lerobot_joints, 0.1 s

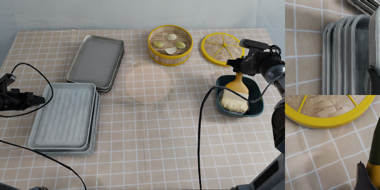R joints -12 110 -81 -6 31 11, 481 -418 100, 52 -18 -84, -32 -95 0, 29. L joints 39 99 -62 -50 67 56, 339 367 109, 42 -54 -73, -2 -81 59, 6. Camera -3 -2 727, 50 -1 -86, -2 -100 0
{"right_j1.pos": -11.7, "right_j2.pos": 110.3, "right_j3.pos": -80.9, "right_j4.pos": -6.5, "right_j5.pos": 31.5, "right_j6.pos": 11.2, "right_grip.pos": 29, "left_j1.pos": 39.2, "left_j2.pos": 99.2, "left_j3.pos": -61.6, "left_j4.pos": -50.1, "left_j5.pos": 67.1, "left_j6.pos": 55.8, "left_grip.pos": 6}

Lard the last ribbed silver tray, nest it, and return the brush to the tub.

{"right_j1.pos": -11.7, "right_j2.pos": 110.3, "right_j3.pos": -80.9, "right_j4.pos": -6.5, "right_j5.pos": 31.5, "right_j6.pos": 11.2, "right_grip.pos": 0, "left_j1.pos": 39.2, "left_j2.pos": 99.2, "left_j3.pos": -61.6, "left_j4.pos": -50.1, "left_j5.pos": 67.1, "left_j6.pos": 55.8, "left_grip.pos": 0}
